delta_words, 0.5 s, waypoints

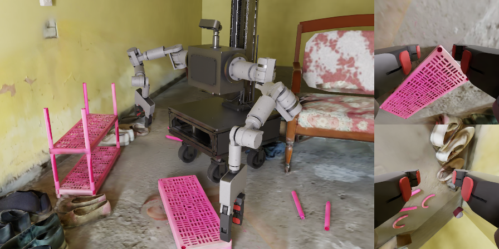R -340 827 2376, -17 79 59, -64 -55 54, 106. L 194 918 1186, 1 100 1, -55 1 -83, 106. Camera 1042, 0 34 94, 100 0 0

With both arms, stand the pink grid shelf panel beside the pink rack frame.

R left 25 down 57 near 187 tipnear 18 cw 12 tipleft 10 close 1 L right 0 tipaway 0
